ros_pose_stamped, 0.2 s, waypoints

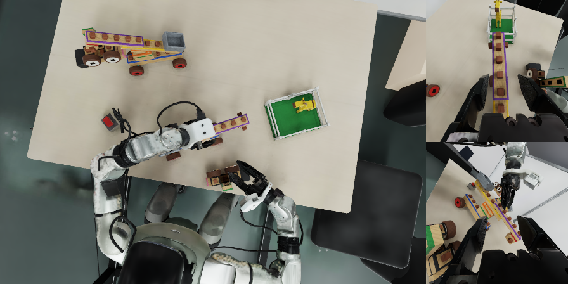R 260 -121 202, 41 91 -9, 65 -22 72, 52. L 346 -26 197, 38 -60 -70, -85 -53 -1, 51. Camera 268 -50 935, 7 1 -100, 25 -97 0
right_pose: {position: {x: 0.2598, y: -0.1211, z: 0.2018}, orientation: {x: -0.410, y: -0.612, z: -0.667, w: 0.114}}
right_gripper: {position: 0.0520}
left_pose: {position: {x: 0.3458, y: -0.0262, z: 0.1972}, orientation: {x: 0.806, y: -0.451, z: 0.337, w: 0.185}}
left_gripper: {position: 0.0513}

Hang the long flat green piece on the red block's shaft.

right_pose: {position: {x: 0.2240, y: -0.1255, z: 0.2161}, orientation: {x: -0.442, y: -0.532, z: -0.711, w: 0.126}}
right_gripper: {position: 0.0519}
left_pose: {position: {x: 0.3631, y: -0.0434, z: 0.1950}, orientation: {x: 0.812, y: -0.443, z: 0.334, w: 0.180}}
left_gripper: {position: 0.0512}
